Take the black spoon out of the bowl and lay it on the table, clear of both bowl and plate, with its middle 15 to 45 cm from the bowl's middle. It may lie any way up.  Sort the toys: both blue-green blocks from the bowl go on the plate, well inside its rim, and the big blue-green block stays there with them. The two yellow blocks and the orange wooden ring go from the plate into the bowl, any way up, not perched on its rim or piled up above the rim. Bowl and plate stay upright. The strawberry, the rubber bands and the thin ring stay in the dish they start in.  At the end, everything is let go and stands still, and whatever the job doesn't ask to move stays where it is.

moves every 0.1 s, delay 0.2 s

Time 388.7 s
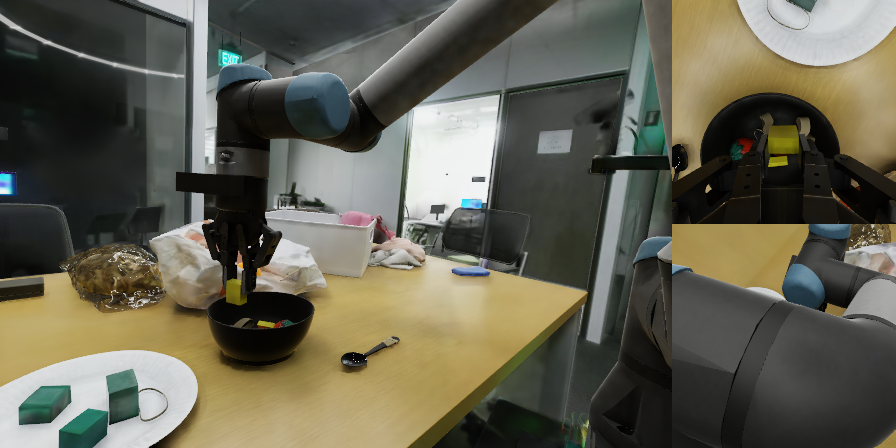C507 R465541372500600500409500540025

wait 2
R500505501
R500510501
R500514501
R500515500
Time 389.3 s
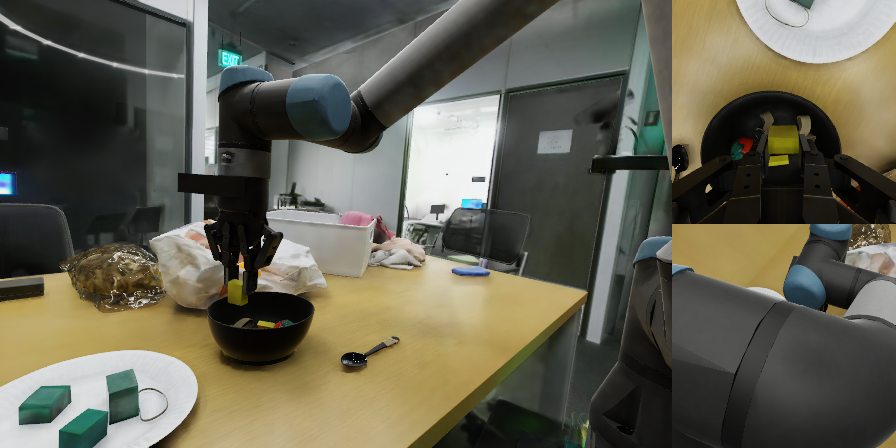C507 R465543373500600500409500541025

R500515500
R500515500
R500516500
R500516500
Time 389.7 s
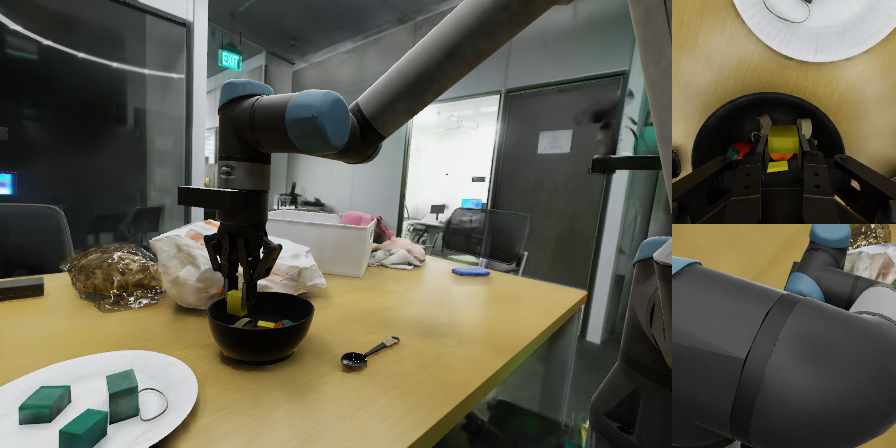C507 R465547373500600500409500541025

R501516500
R501516500
R501514500
R500512500
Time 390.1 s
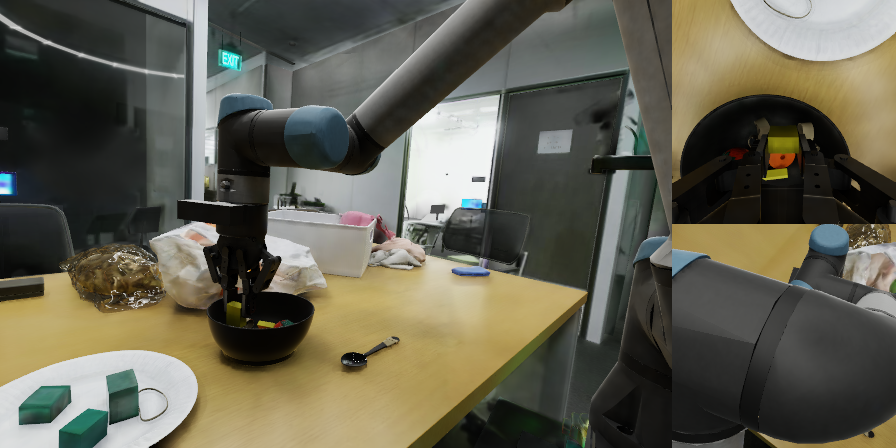C507 R465552373500600500409500541025

R500509499
R501508499
R501506499
R501504500
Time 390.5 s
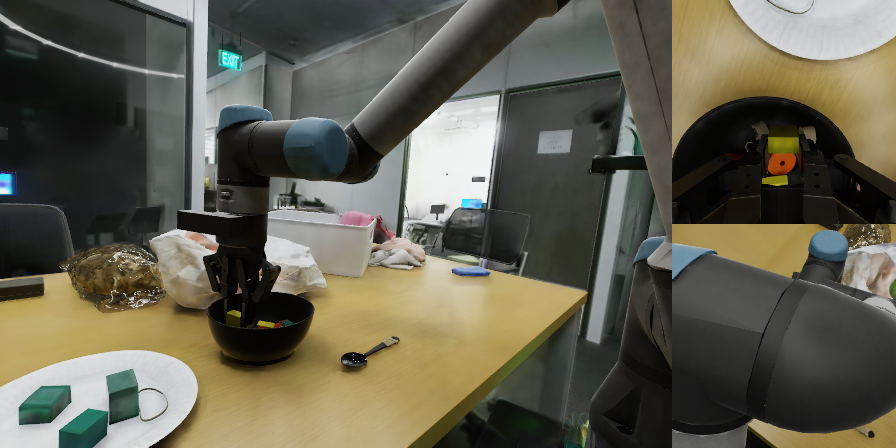C507 R465555373500600500409500541025

R500503500500500500514
R500502500500500500514
R500501499500500500514
R500500499500500499507
